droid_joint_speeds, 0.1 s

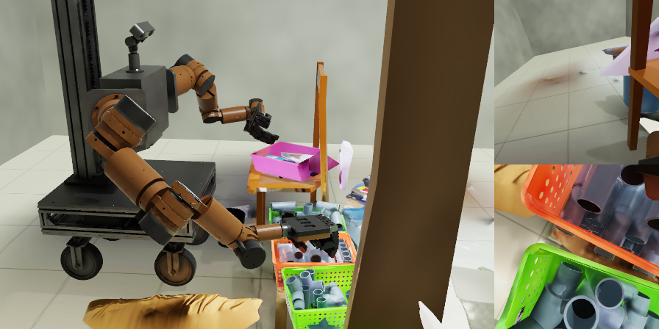R joints 137 -47 -2 50 -82 -46 -8, 641 -360 124, 3 19 -98, -98 20 1, 63, tips -95 -71 152, -112 -135 153, -88 -155 152, -37 -90 43, -19 -109 35. L joints -61 -52 -144 79 -134 -109 -26, 437 526 250, 78 4 -63, 36 -85 39, 62, tips -95 70 152, -111 135 153, -87 154 152, -37 91 42, -19 109 35. Camera 568 -1835 973, -10 93 -34, 99 11 0

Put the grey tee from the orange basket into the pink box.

[-0.01, -0.04, -0.01, -0.04, 0.01, 0.00, 0.01, 0.58, 0.000, 0.000, 0.000, 0.000, 0.000, 0.000, 0.000, 0.000, 0.000, 0.000, 0.000, 0.000, 0.000, 0.000, 0.000, 0.00, 0.00, 0.00, 0.00, 0.00, 0.00, 0.00, 0.59, 0.000, 0.000, 0.000, 0.000, 0.000, 0.000, 0.000, 0.000, 0.000, 0.000, 0.000, 0.000, 0.000, 0.000, 0.000]
